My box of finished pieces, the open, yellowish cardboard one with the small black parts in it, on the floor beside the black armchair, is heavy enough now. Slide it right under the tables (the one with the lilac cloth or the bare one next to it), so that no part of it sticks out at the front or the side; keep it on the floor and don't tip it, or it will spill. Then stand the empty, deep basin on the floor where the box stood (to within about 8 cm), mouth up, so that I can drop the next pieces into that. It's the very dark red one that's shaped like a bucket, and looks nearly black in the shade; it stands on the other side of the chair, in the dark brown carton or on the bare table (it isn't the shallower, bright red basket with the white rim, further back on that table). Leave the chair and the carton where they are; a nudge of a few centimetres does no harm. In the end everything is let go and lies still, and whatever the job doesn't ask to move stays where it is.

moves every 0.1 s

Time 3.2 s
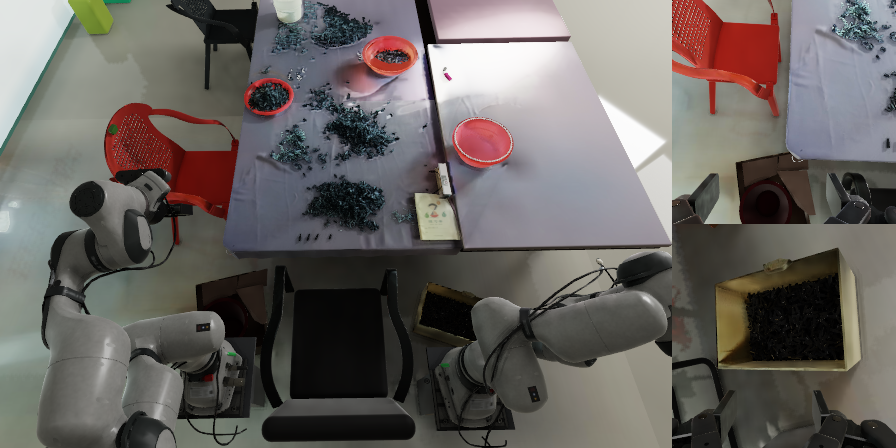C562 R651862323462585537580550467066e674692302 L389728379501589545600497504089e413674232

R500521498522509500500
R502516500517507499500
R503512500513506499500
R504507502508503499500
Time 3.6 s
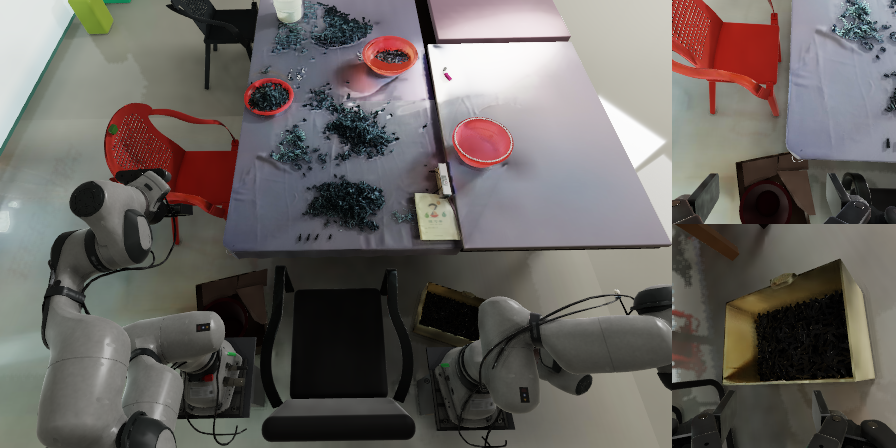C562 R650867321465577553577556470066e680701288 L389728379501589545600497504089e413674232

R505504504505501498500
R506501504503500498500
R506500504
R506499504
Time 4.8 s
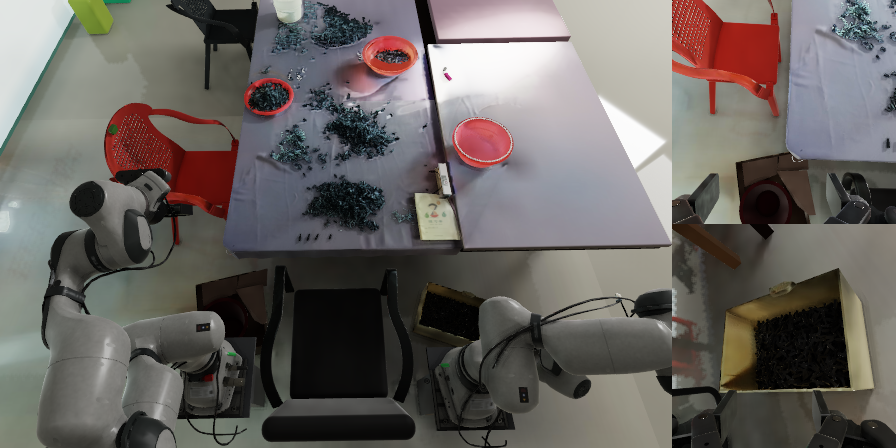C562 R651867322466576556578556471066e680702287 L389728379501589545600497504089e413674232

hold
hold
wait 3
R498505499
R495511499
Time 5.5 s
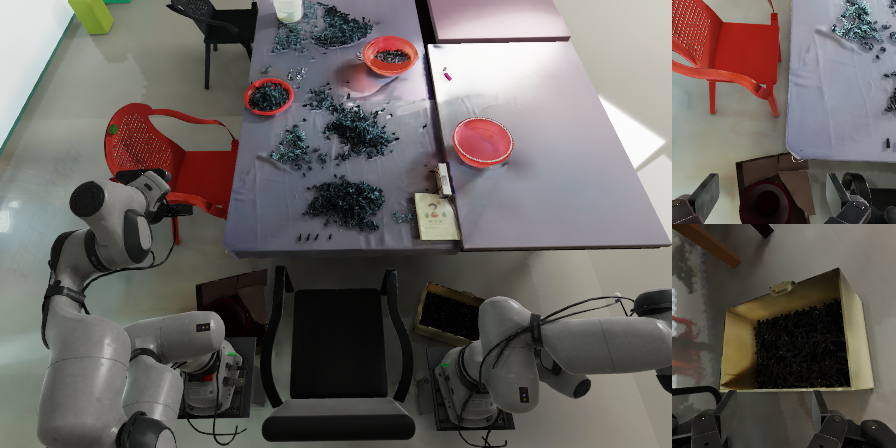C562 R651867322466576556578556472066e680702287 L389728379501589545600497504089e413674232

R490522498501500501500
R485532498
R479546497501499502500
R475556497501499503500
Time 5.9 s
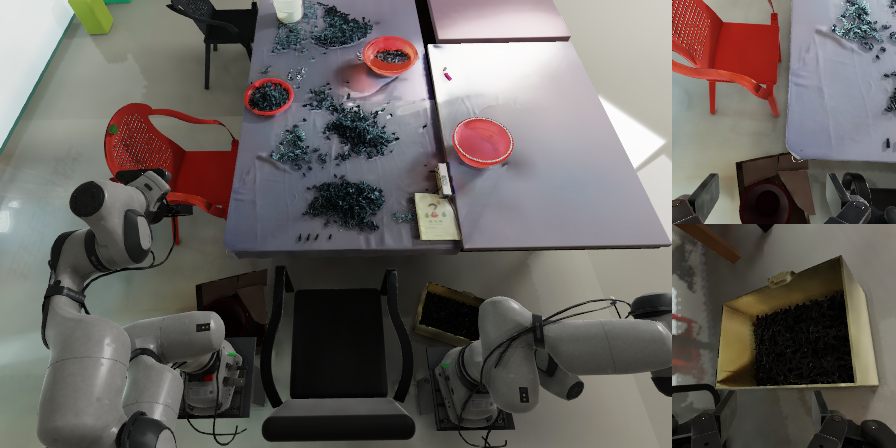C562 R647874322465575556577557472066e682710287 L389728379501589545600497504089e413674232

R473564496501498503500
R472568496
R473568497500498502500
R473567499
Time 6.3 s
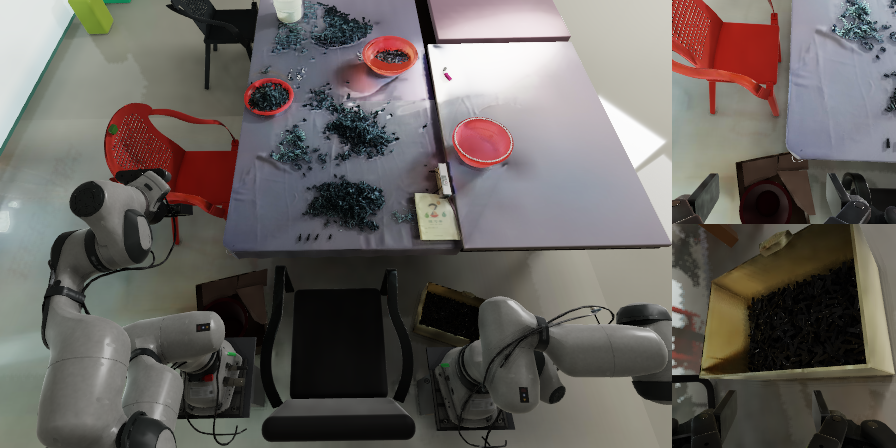C562 R639891320462573556576559474066e684728286 L389728379501589545600497504089e413674232

R477561503
R480556506499499501500
R484550510
R486545513498498501500
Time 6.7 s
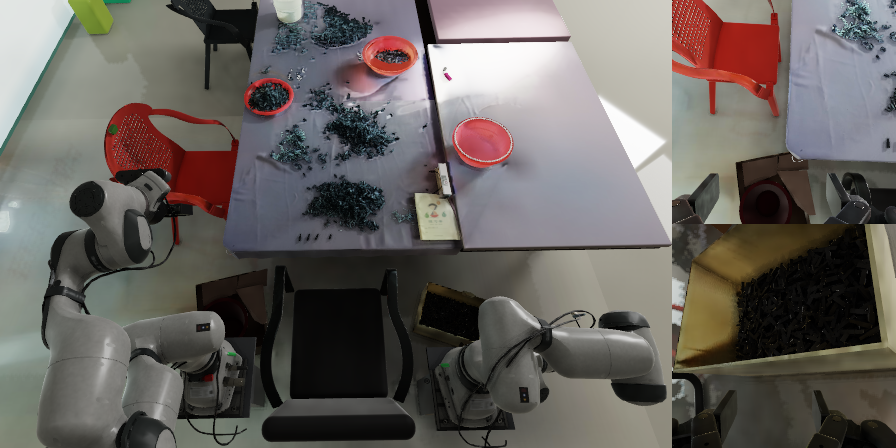C562 R634905321461572557575561475066e683744287 L389728379501589545600497504089e413674232

R488538515497497501500
R489533517497497501500
R491526516497498501500
R493520514497500501500
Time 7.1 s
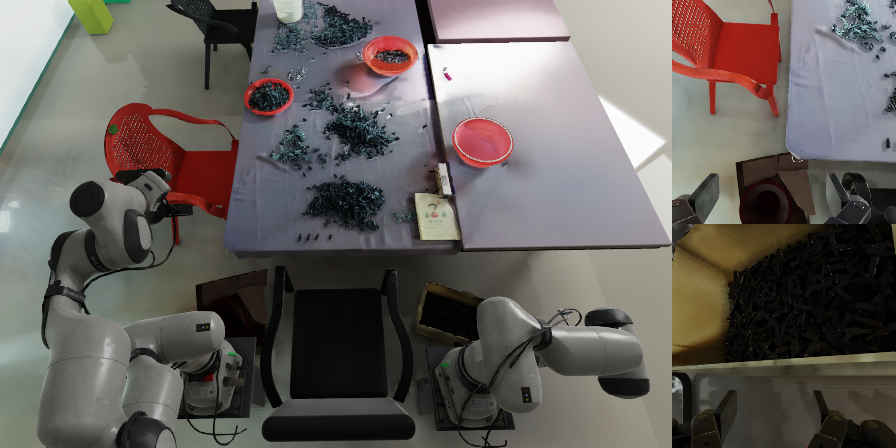C562 R632913324459573555577560478066e681752291 L389728379501589545600497504089e413674232

R495514510497501502500
R496509507497502502500
R497506505497502502500
R497505505497502502500
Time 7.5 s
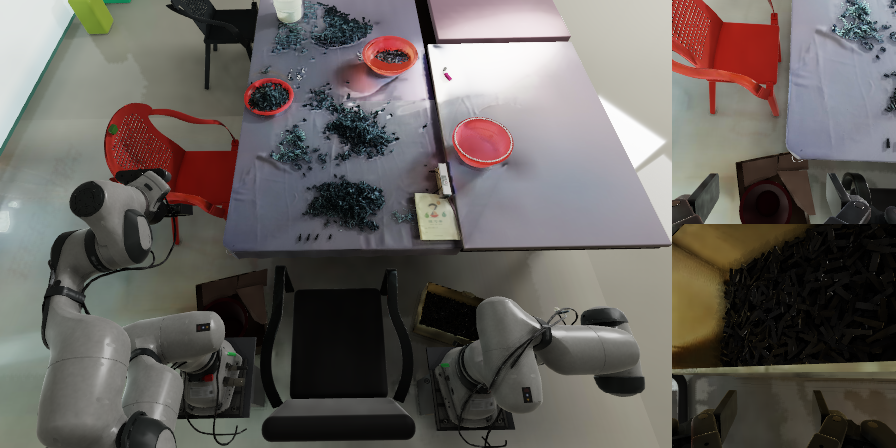C562 R632915325459573554577560477066e681754292 L389728379501589545600497504089e413674232

R496504505498502502500
R496504505498501502500
R495503505
R497502503
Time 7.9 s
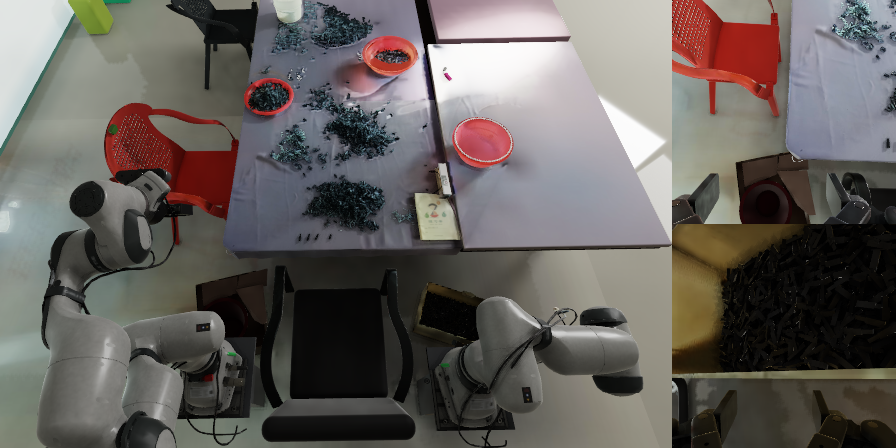C562 R631916326459574553576560475066e680754292 L389728379501589545600497504089e413674232

R498501501
hold
hold
hold
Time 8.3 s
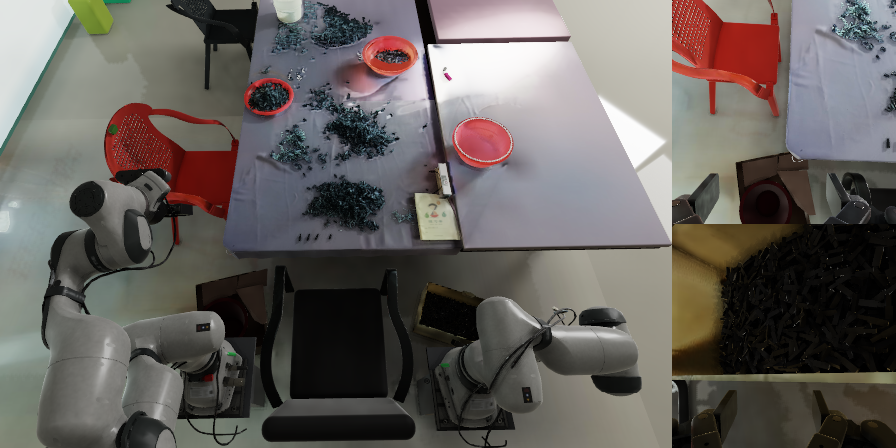C562 R630916326458574553576561475066e680755292 L389728379501589545600497504089e413674232

hold
hold
hold
hold
R501499501
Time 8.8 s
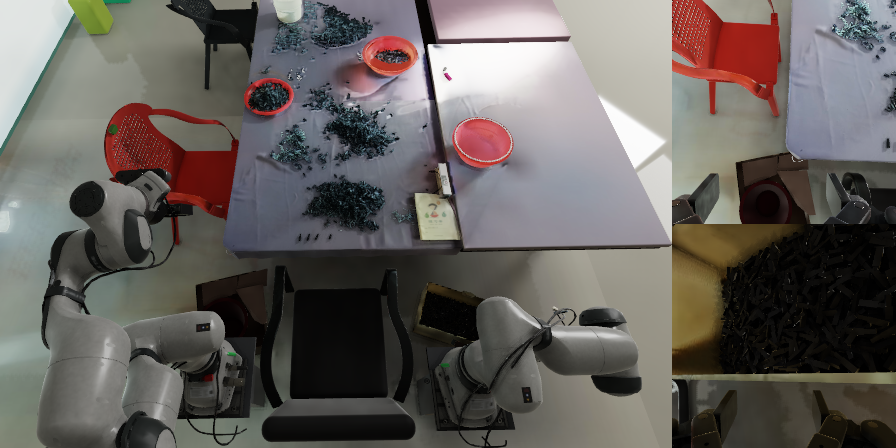C562 R631916326458574553576561475066e680755292 L389728379501589545600497504089e413674232

R501499502
R502499505
R503498508
R504497511
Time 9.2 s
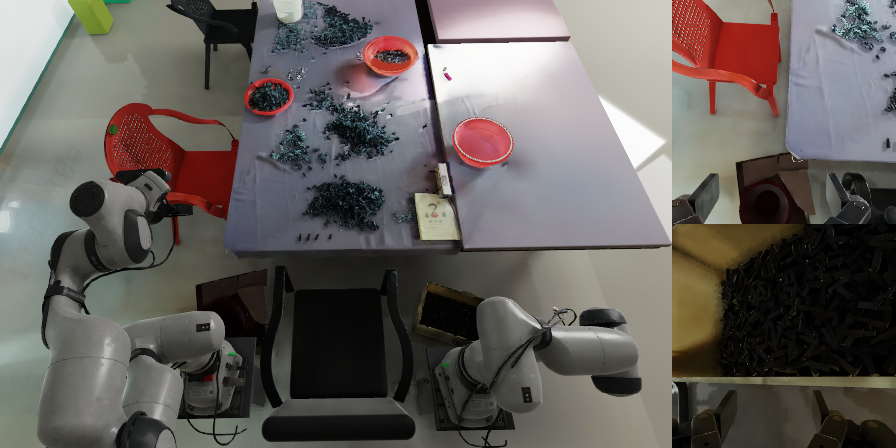C562 R631916327458574554576561475066e680755292 L389728379501589545600497504089e413674232

R504496513
R504496514501500499500
R504495514
R505495518e500494516
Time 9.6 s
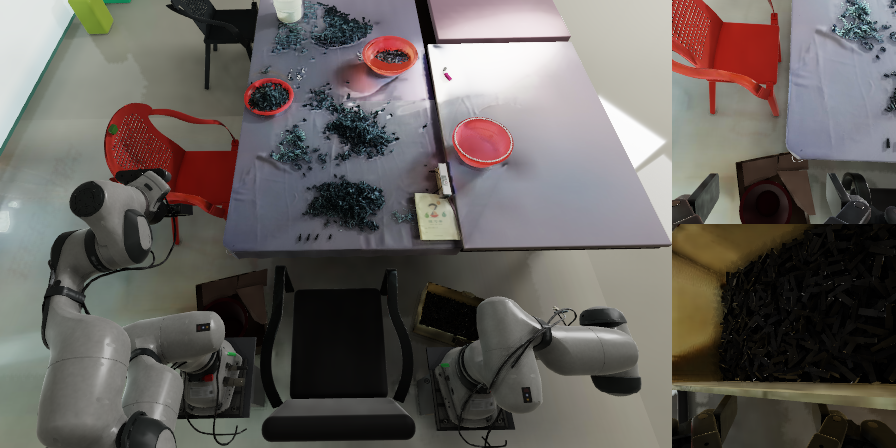C562 R631916328459574553576560475066e680755292 L389728379501589545600497504089e413674232

R506494521503500499500e500494519
R507494525503500499500
R508494528504500499500
R509494532504500499500
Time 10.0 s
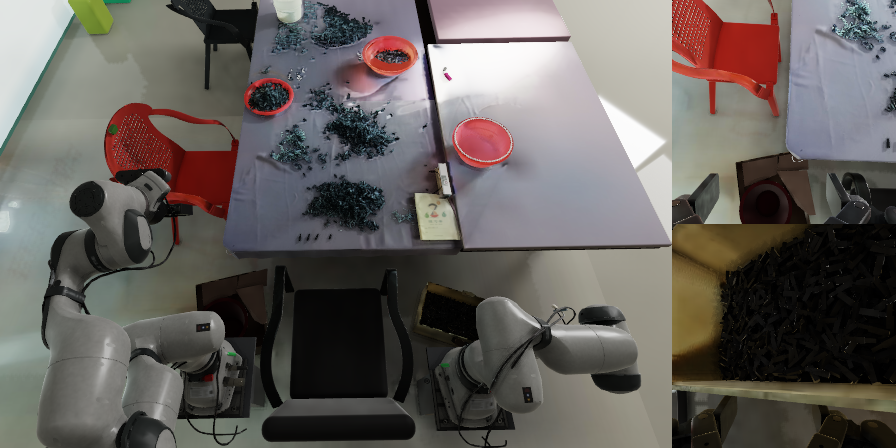C562 R631916329458574553576560476066e680755294 L389728379501589545600497504089e413674232

R510494534505500499500
R511494536505501499500
R511493538506501499500
R512493538506502499500e498495525
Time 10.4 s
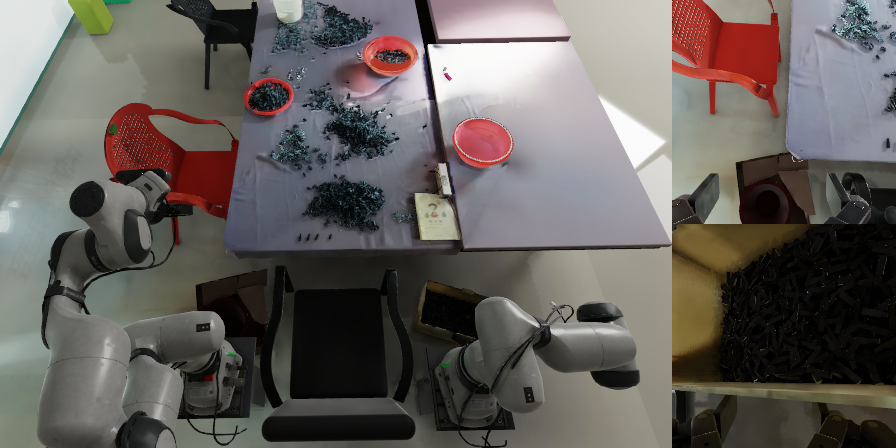C562 R632916332458574553577560478066e680755296 L389728379501589545600497504089e413674232

R511493538506502499500e498495526
R511494538505502499500
R512494537505502499500
R512493536505502499500
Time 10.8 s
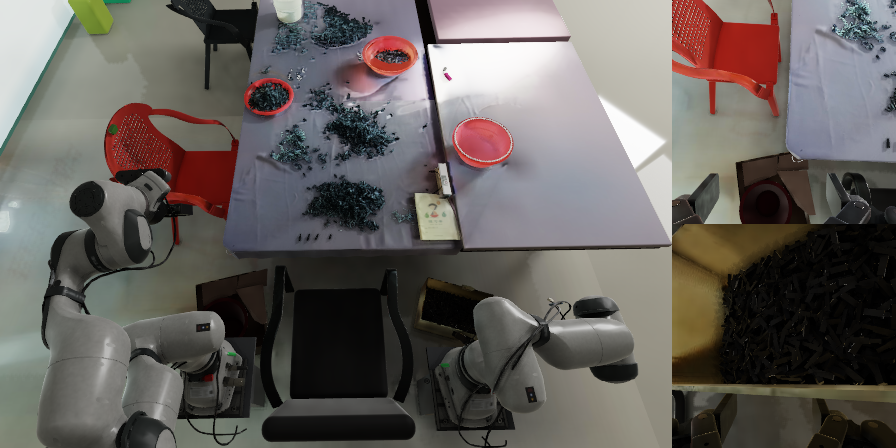C562 R633916335458573553577560479066e679755299 L389728379501589545600497504089e413674232

R512493537506502499500
R512493538506502499500
R512493539506502499500e496495524
R511493535505503499500e496495523
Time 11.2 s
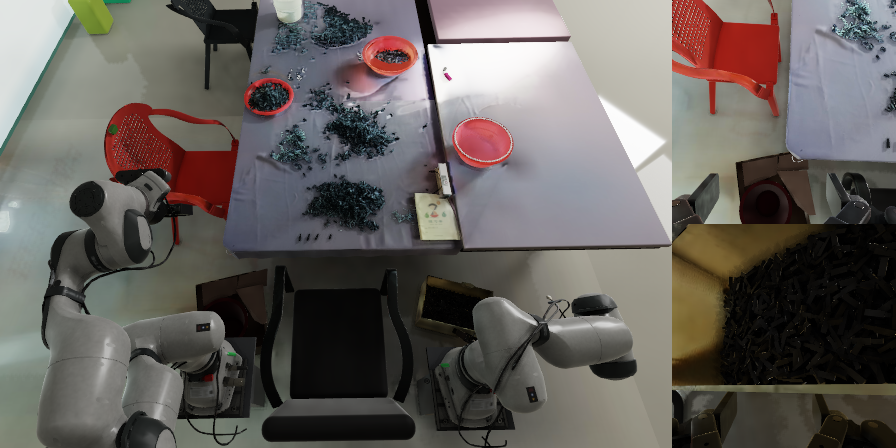C562 R634916339458573554578560480066e679754301 L389728379501589545600497504089e413674232

R509493532505503500500
R509493527504502500500
R509493524504503500500
R508493522504503500500
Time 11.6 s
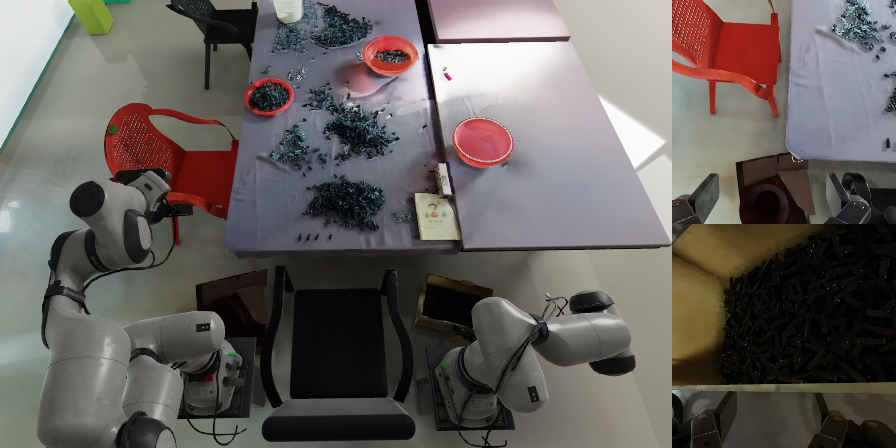C562 R634916341458572555578560481066e678754304 L389728379501589545600497504089e413674232

R508493522504503500500
R508493522504503500500
R508494520503502499500
R507495514
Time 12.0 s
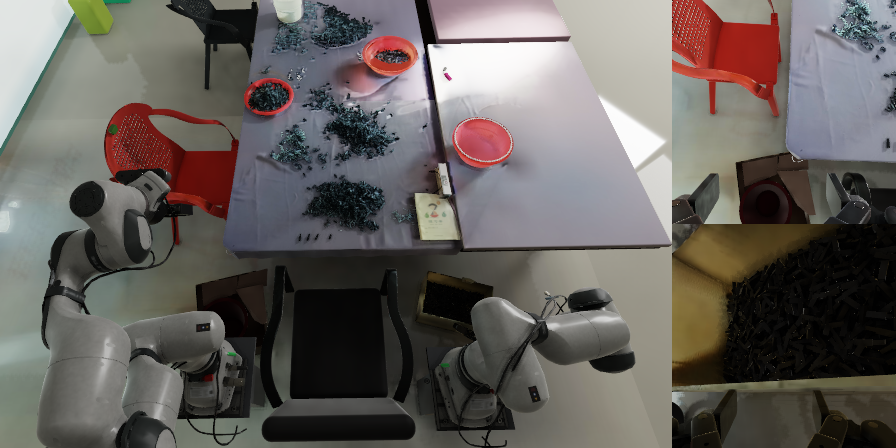C562 R635915344459571557577561481066e678754305 L389728379501589545600497504089e413674232

R505496509
R504497507
R504497505
R503498504
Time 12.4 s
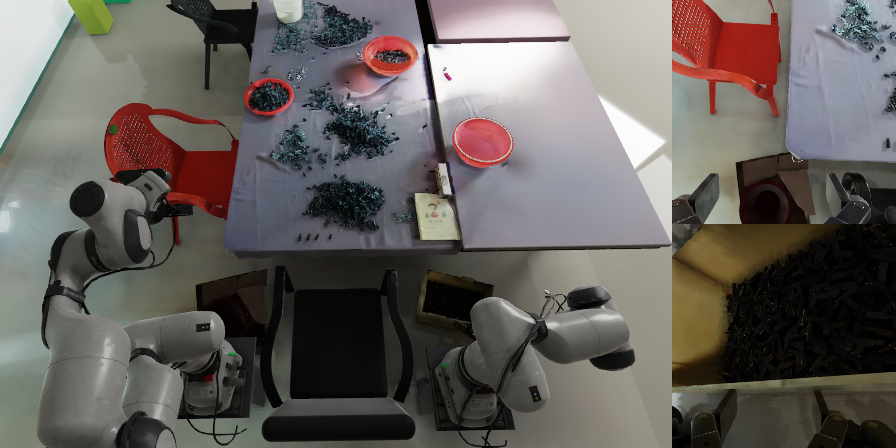C562 R636915346459571557577560481066e678754307 L389728379501589545600497504089e413674232

R503498503
R502498503
R502498502
R501498502
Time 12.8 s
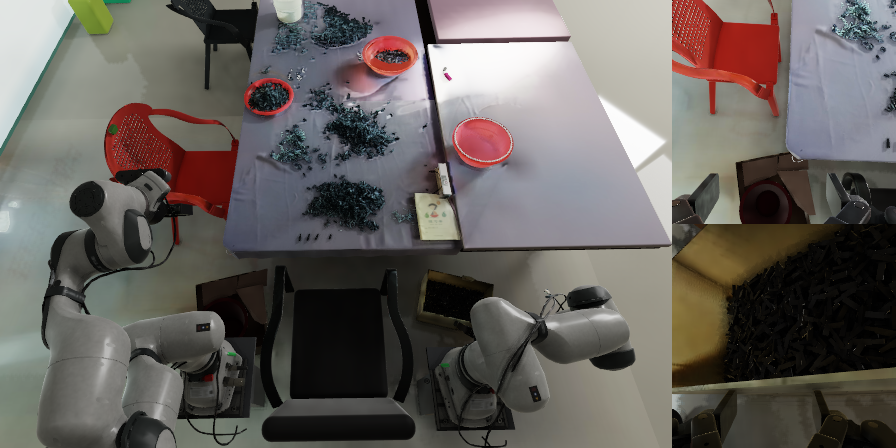C562 R636915346459571558577560480066e678753307 L389728379501589545600497504089e413674232

R501499501
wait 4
R500499501
R500499504501500500500
R501499508
R502499511502500500500
R503500515
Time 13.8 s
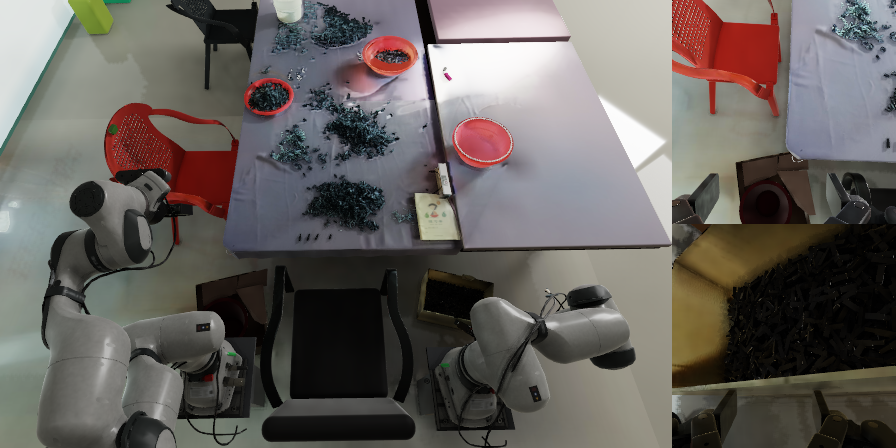C562 R637914348460570559578560481066e678753307 L389728379501589545600497504089e413674232

R503500516503499500500e495501514
R502501517e495501516
R502502516
R501503514501499500500
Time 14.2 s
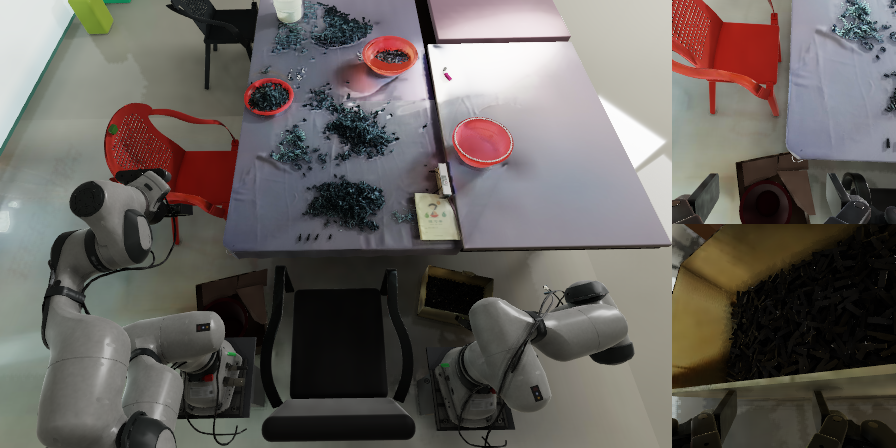C562 R638913353460569560578560484066e677753310 L389728379501589545600497504089e413674232

R501504513
R500504513501500501500
R500504514502501501500e493505514
R500505515e493505516
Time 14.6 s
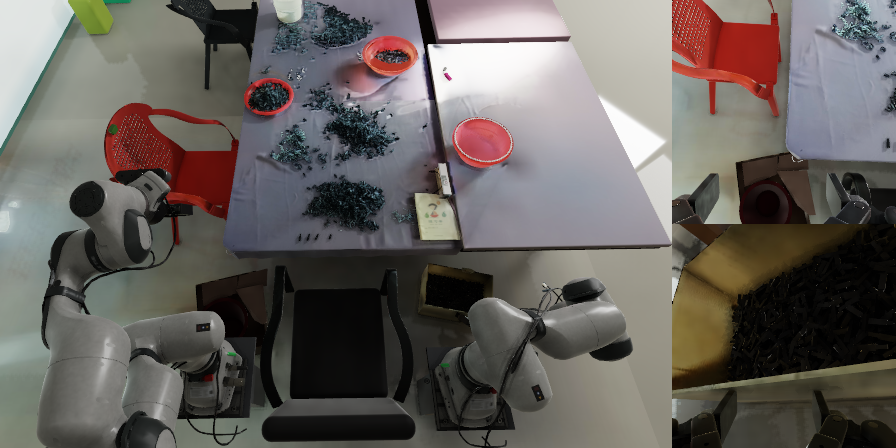C562 R639913357460568562579560485066e676752312 L389728379501589545600497504089e413674232

R500505515
R500506513501499500500
R500506512
R500506512
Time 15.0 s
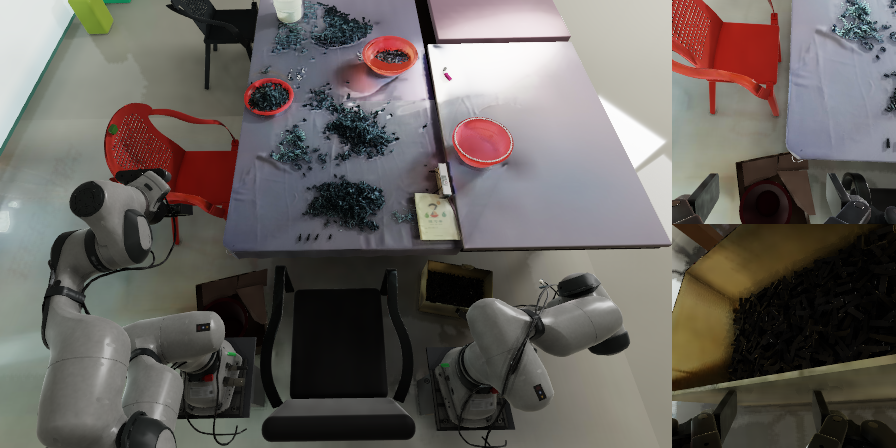C562 R640913361461567563579559486066e675752316 L389728379501589545600497504089e413674232

R500506512501500501500
R499507513e491507515
R499507514e490507516
R499508514501500502500
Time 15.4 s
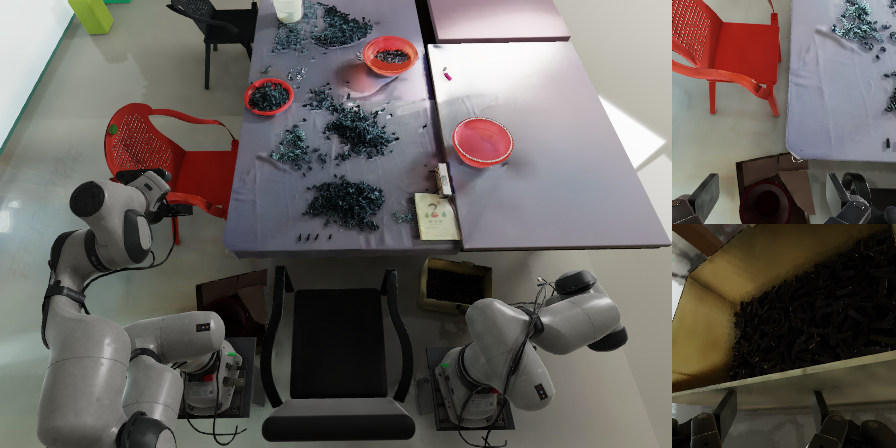C562 R641912365461566565580559488066e674752318 L389728379501589545600497504089e413674232

R498508513
R499508511
R498509510500500501500
R498509510e490509513
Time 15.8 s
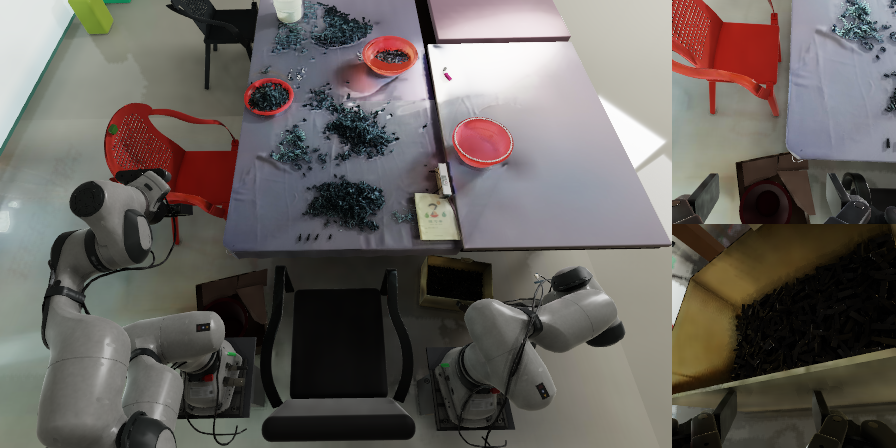C562 R641912369461565566580559489066e673752321 L389728379501589545600497504089e413674232

R498510511501500501500e489510514
R498510512
R498511511
R498511510500499501500
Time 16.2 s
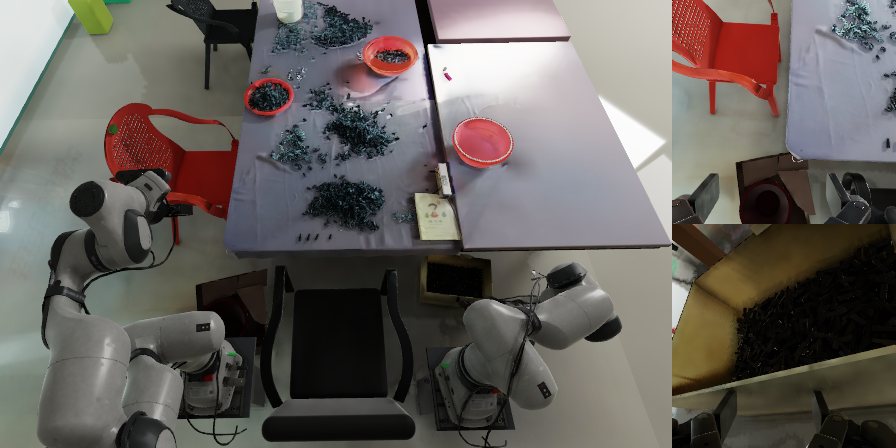C562 R642911373461563567580559491066e671752324 L389728379501589545600497504089e413674232

R498512510
R498512510500500502500
R497512510500500502500
R497513511e488513512
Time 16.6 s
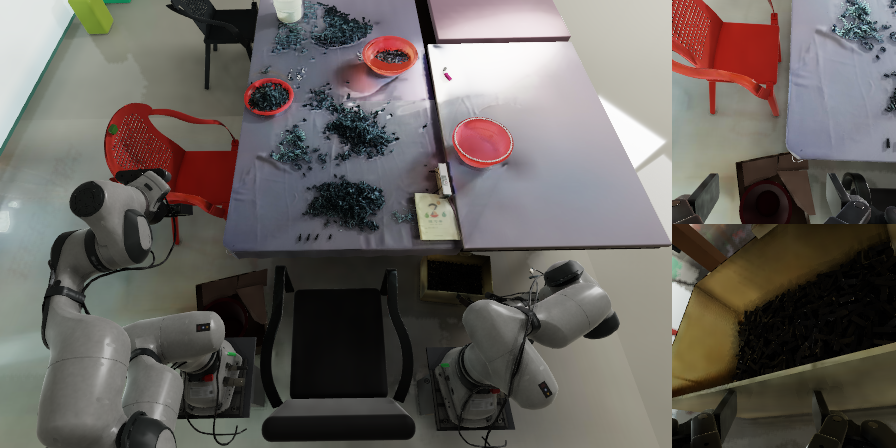C562 R642911377461562568580559492066e670753326 L389728379501589545600497504089e413674232

R497513511500500502500e487513513
R496514511500500501500
R496514510
R496515509500500501500
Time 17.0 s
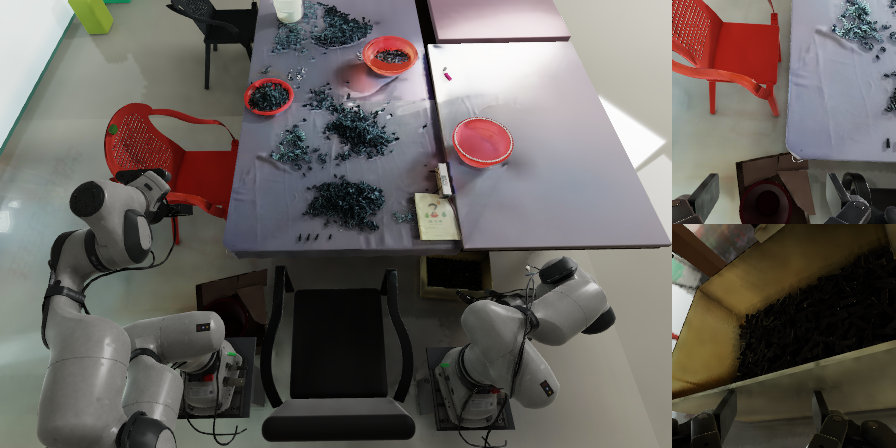C562 R643911381461561569580559493066e669753328 L389728379501589545600497504089e413674232

R497515508
R497515508500500502500e488516509
R497515509e487516510
R497515510500500501500
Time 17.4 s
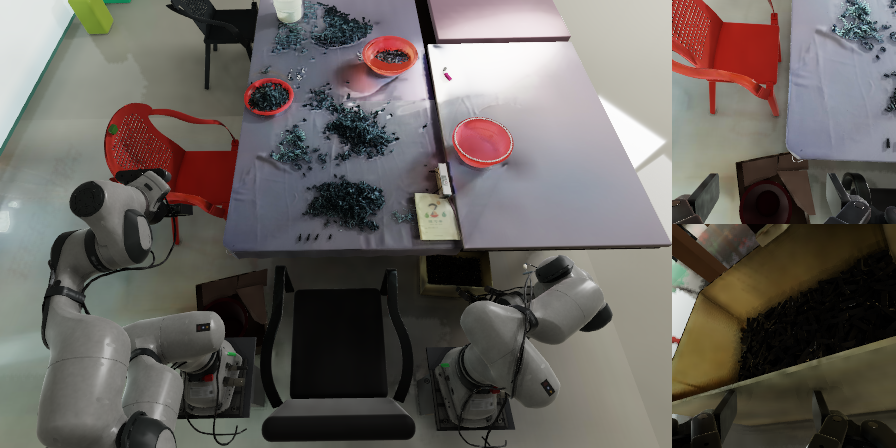C562 R643910385461559571580560494066e667754330 L389728379501589545600497504089e413674232

R497515509
R497516509500500501500
R497516508
R497516508e486516509
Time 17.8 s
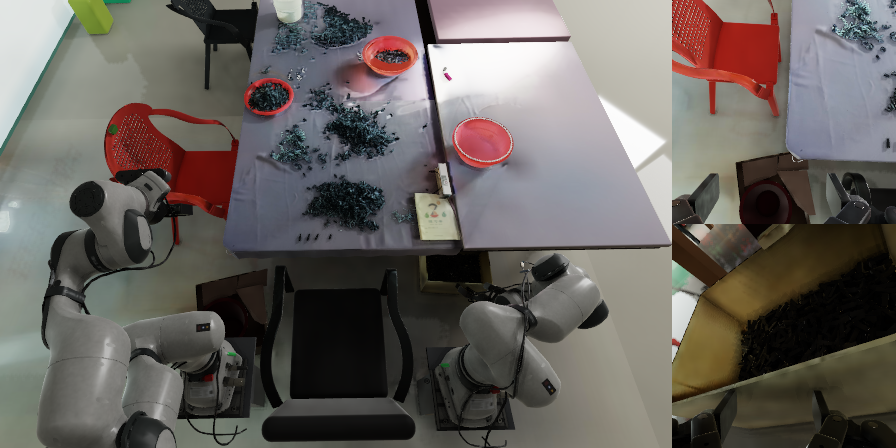C562 R643910390461558572580559496066e665754332 L389728379501589545600497504089e413674232

R496516508500500502500e486516509
R496516509
R496516508
R496516508499499501500
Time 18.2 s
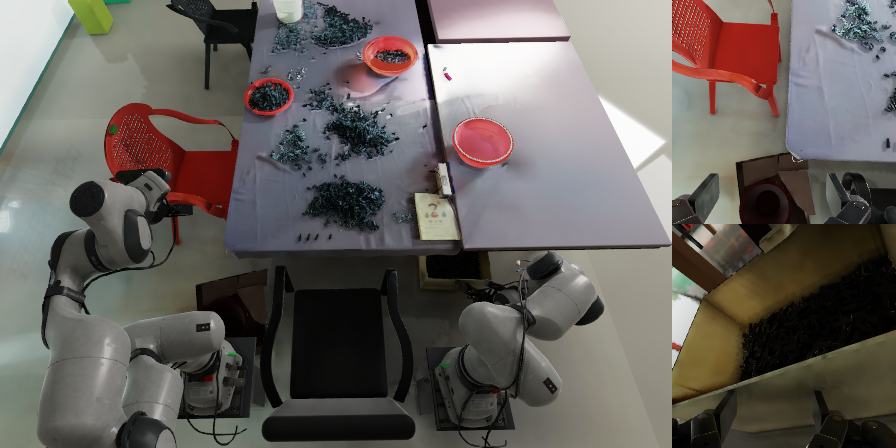C562 R643910394461556573580560497066e663755334 L389728379501589545600497504089e413674232

R497517507
R497517507499499501500
R497517507
R496517507500500501500e485517507
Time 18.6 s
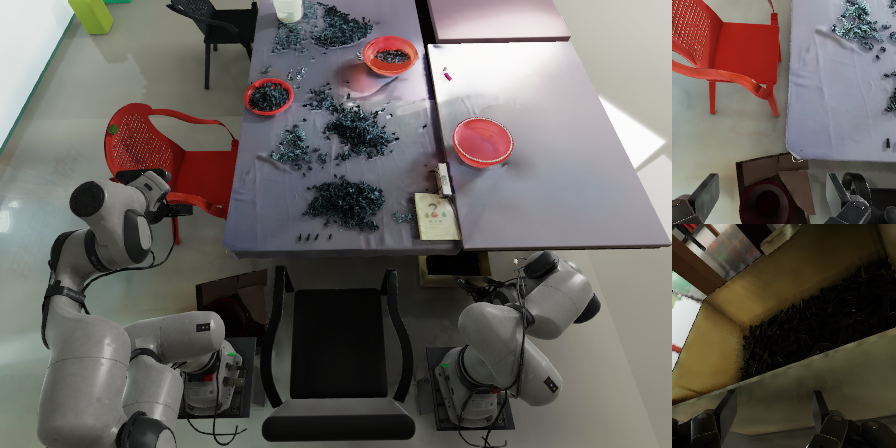C562 R643910398461555574580560499066e662756336 L389728379501589545600497504089e413674232

R496517507e485517507
R496517506
R496518503
R497517499
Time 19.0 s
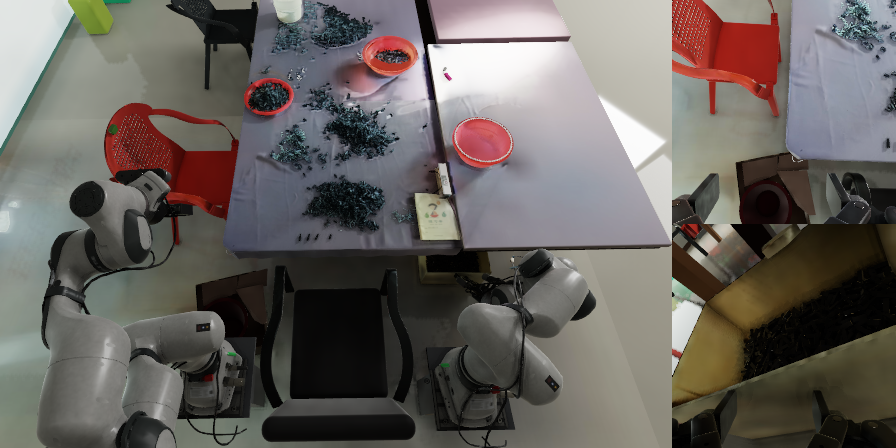C562 R643910402461553575580560500066e660757337 L389728379501589545600497504089e413674232

R497518495
R497518493
R497518492
R497518491
R497518491
R497518491
R497518491
R497518491
R497518491
R497518491
R497518491
R497518491
R497516484496499501500
R498515477495498501500
R499513464492497500500
R501510451490496500500
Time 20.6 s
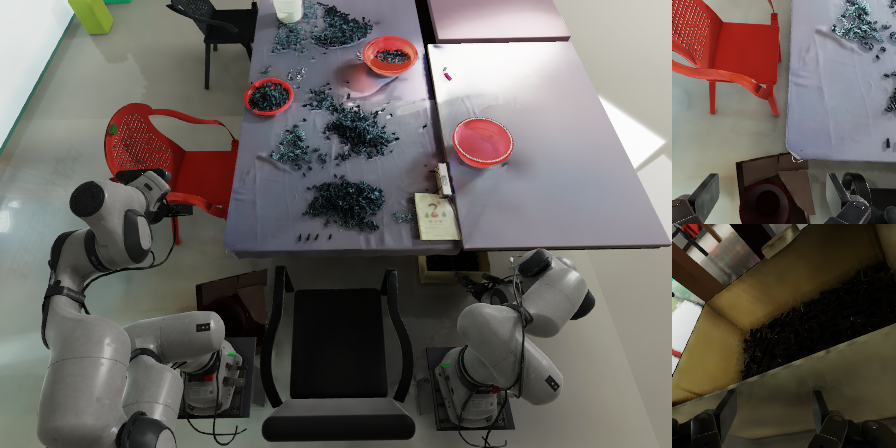C562 R644910402461553575580559500066e659757338 L389728379501589545600497504089e413674232

R502504433486495500500
R503497418482494500500
R503488410479493499500e511454507
R503480407477492499500e509447509
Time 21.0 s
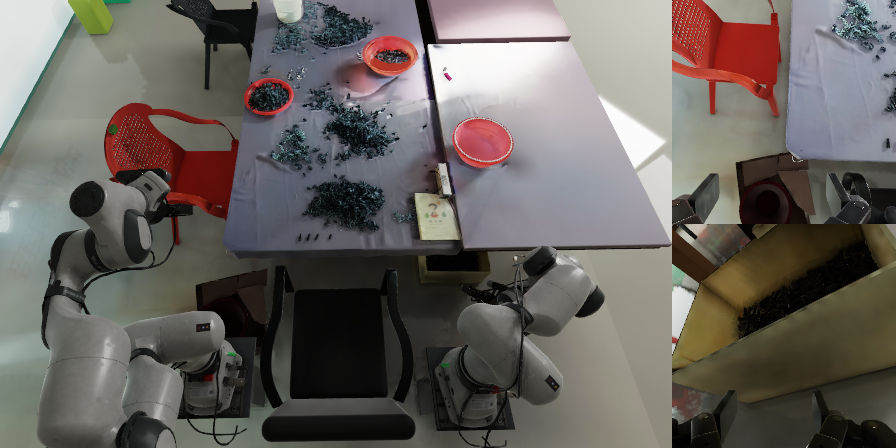C562 R647909388461561569581558495066e662750338 L389728379501589545600497504089e413674232

R502476412477492499500
R500475419478492499500
R497479431480493500500
R495484440483494501500
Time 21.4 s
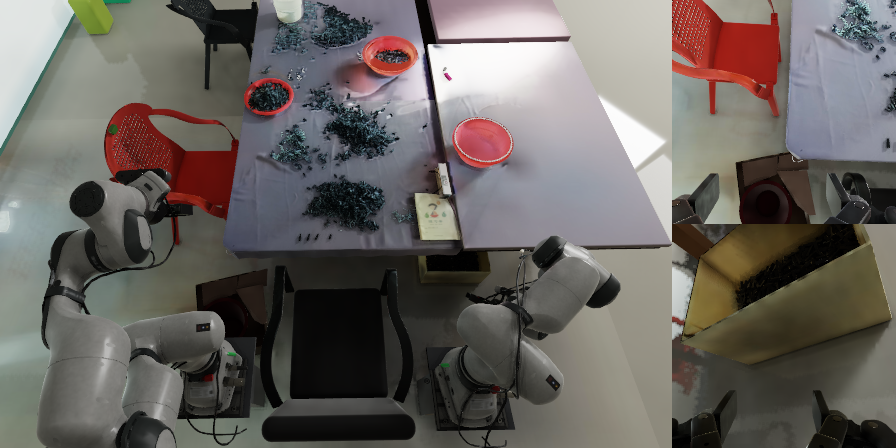C562 R650901374460570559583555491066e663738340 L389728379501589545600497504089e413674232

R493492451486495501500
R493499459488495501500
R493504463490496501500
R494506466491496501500
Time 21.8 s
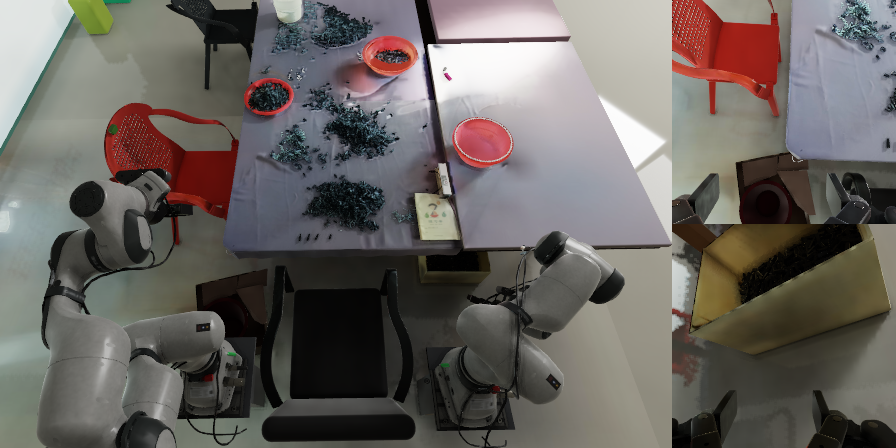C562 R650898371459572556583555491066e663734341 L389728379501589545600497504089e413674232

R495507466491497501500
R496507467491497501500
R497505473493498501500
R498503483496498501500
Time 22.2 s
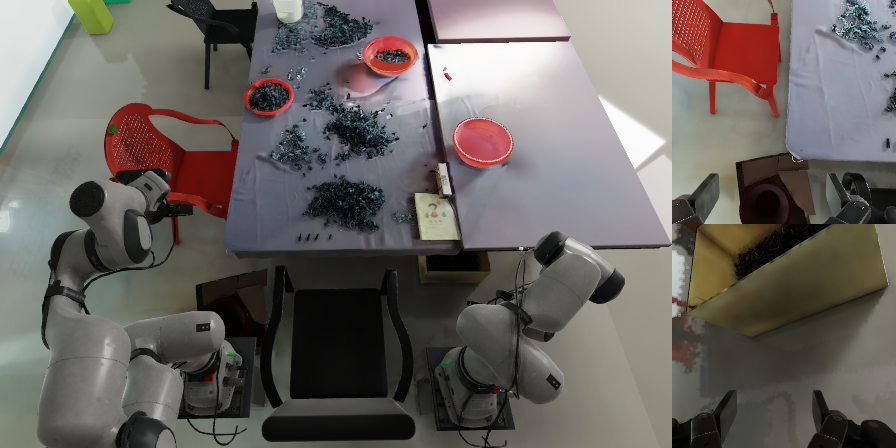C562 R649900364457575550583555489066e663734341 L389728379501589545600497504089e413674232

R499501493
hold
hold
R500500502
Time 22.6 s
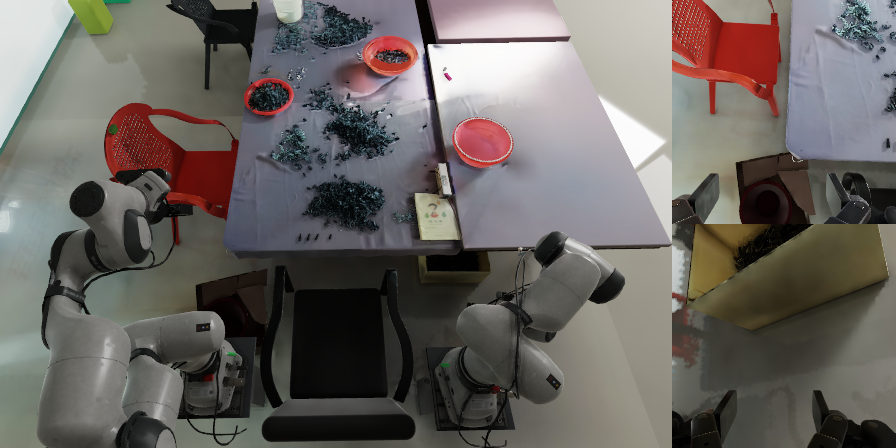C562 R649900363456576548583555489066e663733341 L389728379501589545600497504089e413674232

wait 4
R498493500499500500500 L498508497498499500500
R495486499497500500500 L497515495495498500500
R488472496495499501500 L494529490491495500500
R482460495494498502500 L492540487487493500500
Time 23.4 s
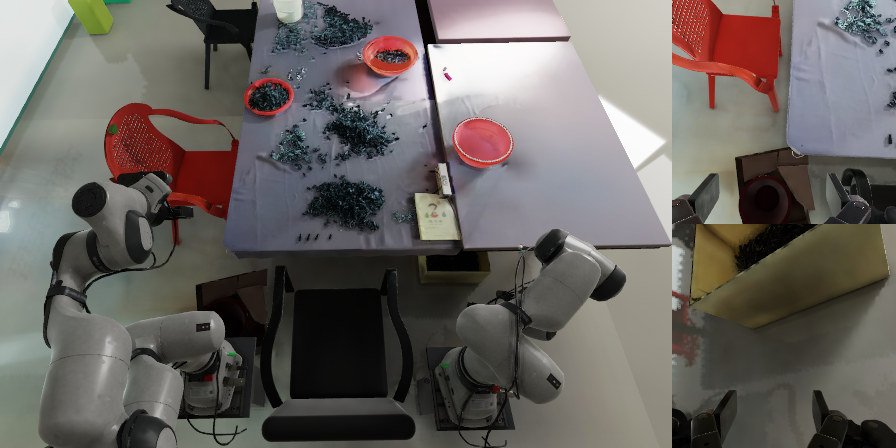C562 R648898362456577547583555488066e662731342 L388731378501590543600497505089e414674232

R475444493491497502500 L488554482482491500500
R470432492490496503500 L486564478478489500500
R466423491489496503500 L484571476476488500500
R464418490488496503500 L483574476476488500500
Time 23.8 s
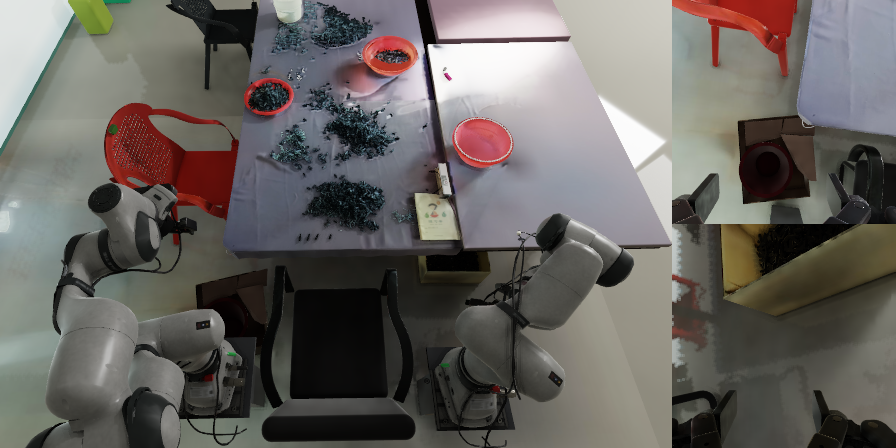C562 R642884360452579538582556486066e657716346 L386748372499596526599496515089e416668239

R464417489488496503500 L482574476477489500500
R464417488488496503500 L482573478478489500500
R464417487488496503500 L481573478480489499500
R465418487489497503500 L481574479481489499500
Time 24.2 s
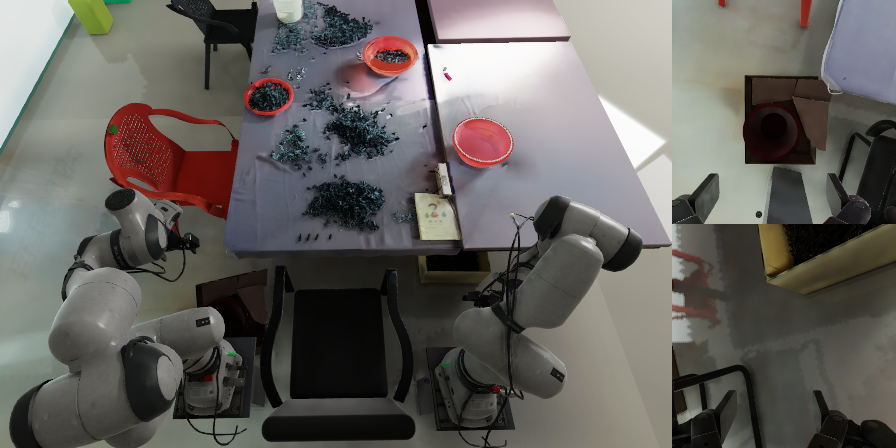C562 R631860357447582523580557482066e645691345 L381772363500600503596499527089e415656258

R462420489489497503500 L481575478483490498500
R460422490489496502500 L481575478484490497500
R454427493489496502500 L481576477485491497500
R449432495489495501500 L480576476487491496500
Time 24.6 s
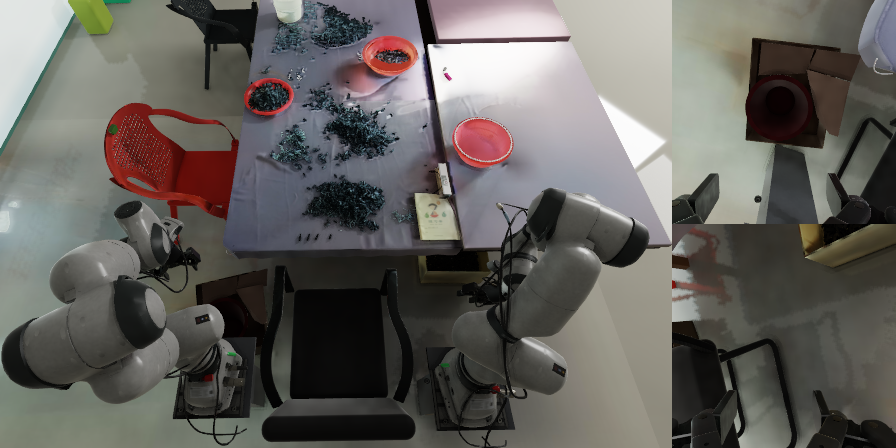C562 R618840354444582510579557478066e631672338 L376792355504599489593500536089e408648281

R443439499489495500500 L480576476488491495500
R437444501490494500500 L479576476489491495500
R434449504491494500500 L477576477490492494500
R433451505492493500500 L476577478492493494500
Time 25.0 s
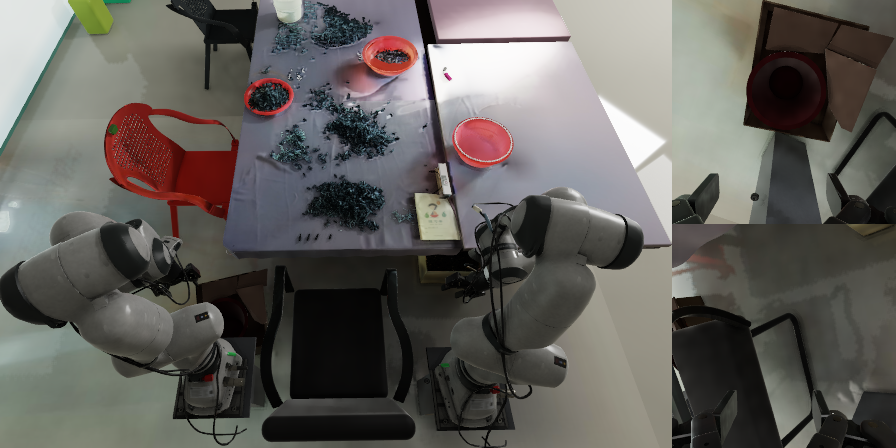C562 R600826354444583496581554477066e616660328 L371813347511597480589499546089e395649307

R434452506493493499500 L476578477493493493500
R435451507494493498500 L477580476494492492500
R436448508495493497500 L480580475495491492500
R437446507496492496500 L483581475496491491500
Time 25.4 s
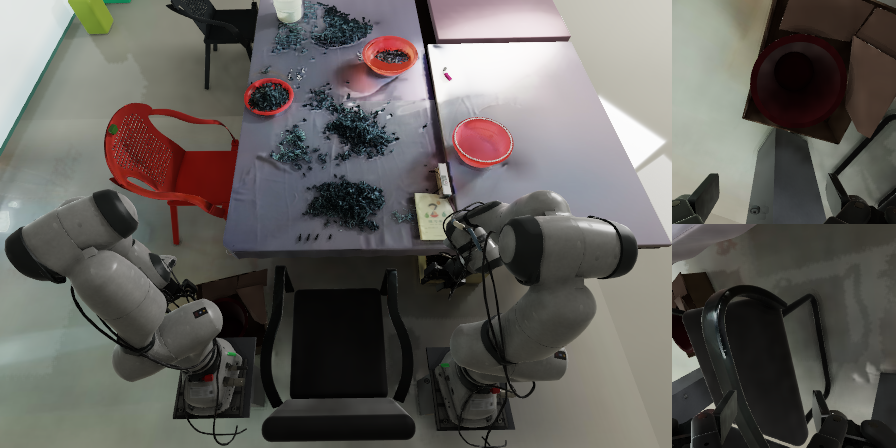C562 R583815356447583486584550480066e606653317 L366831340519596477584497554089e380659328

R440444507497492494494 L488582475498489491500
R441443507498492493494 L491582475499488490500
R442442507499491492494 L495582475501486490485
R442442508499491492500 L497581475502484490485
